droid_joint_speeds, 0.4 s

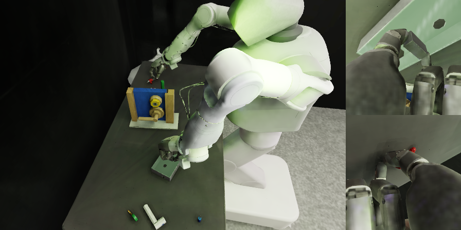R joints 102 -32 -80 62 2 -17 4, 548 -411 14, 17 30 -94, -58 80 15, 7, tips -45 -83 193, -44 -96 193, -29 -73 101, -9 -76 96, 11 -84 87. L joints 126 -23 -93 108 -85 -39 -22, 404 239 51, 16 11 -98, 91 -40 10, 39, tips -47 73 197, -47 122 197, -23 80 98, -2 81 92, 15 86 84. Camera 364 727 826, 4 -70 -72, -100 -5 0

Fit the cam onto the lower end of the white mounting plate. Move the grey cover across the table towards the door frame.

[0.14, -0.02, -0.04, 0.11, -0.02, 0.00, -0.03, 1.00, 0.000, 0.000, 0.000, 0.000, 0.000, 0.000, 0.000, 0.000, 0.000, 0.000, 0.000, 0.000, 0.000, 0.000, 0.000, 0.13, -0.01, -0.02, 0.07, 0.03, 0.03, 0.05, 1.00, 0.000, 0.000, 0.000, 0.000, 0.000, 0.000, 0.000, 0.000, 0.000, 0.000, 0.000, 0.000, 0.000, 0.000, 0.000]
